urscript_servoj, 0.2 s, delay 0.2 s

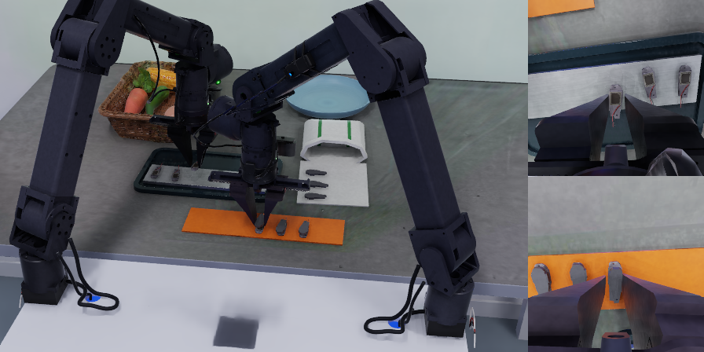R joints 55 120 79 -51 3 60, 210 0 25, 0 0 -100, 8 100 0, 15. L joints -25 117 88 -60 0 -15, 352 139 47, -2 1 -100, 16 99 0, 14. Camera -820 -138 761, 84 11 -53, 12 -99 0
servoj([0.9524, 2.0937, 1.3711, -0.8944, 0.0494, 1.0459]) # right
rq_move(211) # right
servoj([-0.4399, 2.0439, 1.5446, -1.0449, -0.0057, -0.2701]) # left
rq_move(216) # left

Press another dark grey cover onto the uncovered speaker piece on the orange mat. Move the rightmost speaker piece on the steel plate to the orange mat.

servoj([0.9589, 2.0910, 1.3609, -0.8866, 0.0490, 1.0539]) # right
rq_move(229) # right
rq_move(231) # left
